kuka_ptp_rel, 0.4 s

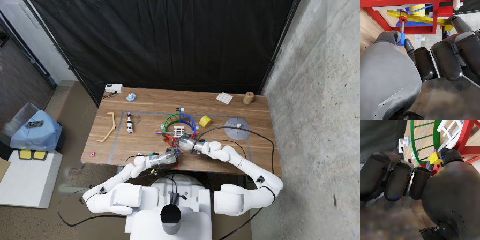R joints -33 -67 -47 -131 -98 22 -3, 454 -10 160, 86 13 -49, 1 -97 -24, 16, tips -69 -150 228, -67 -174 229, -31 -138 134, -12 -143 127, 7 -146 125. L joints 62 54 39 -109 124 7 38, 401 31 75, 87 -27 -41, -5 -88 47, 10, tips -47 161 216, -49 180 218, -18 147 127, 0 153 117, 17 159 112. Camera -125 -11 1378, 51 2 -86, 5 -100 1

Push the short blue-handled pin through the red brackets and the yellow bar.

R: PTP_REL {A1 0.03, A2 -0.07, A3 0.11, A4 -0.15, A5 0.17, A6 0.08, A7 0.11}
R: GRIP(0.0)
L: PTP_REL {A1 -1.02, A2 -0.86, A3 0.78, A4 -0.97, A5 1.82, A6 -2.14, A7 -3.06}
L: GRIP(0.0)
